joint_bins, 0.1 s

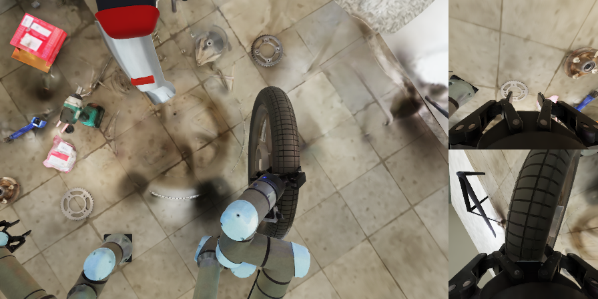R joints 74 -111 90 -101 -115 -29, 415 -402 555, 34 -53 -77, 0 82 -57, 88. L joints 152 -97 120 -106 -113 109, 149 651 178, 29 -28 -91, 69 72 0, 64. Camera 449 -196 1374, 3 -2 -100, 0 -100 2

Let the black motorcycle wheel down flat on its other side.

128 128 127 129 129 128 255 128 128 128 128 128 128 186
